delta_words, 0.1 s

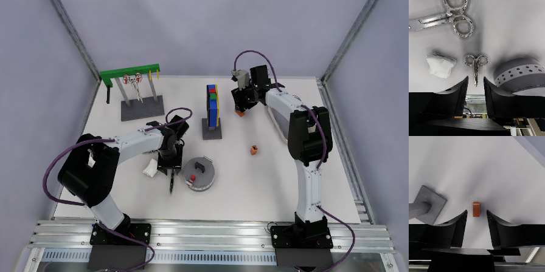R 157 797 647, -40 75 53, 79 -1 61, 49. L -135 823 341, 0 100 8, 100 0 -2, 37. Camera 854, -1 85 52, 100 1 0

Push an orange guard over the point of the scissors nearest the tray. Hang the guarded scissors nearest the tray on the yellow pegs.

R right 1 down 28 near 4 tipnear 1 close 1 L right 3 down 14 away 1 tipaway 1 ccw 1 tipright 1 close 1
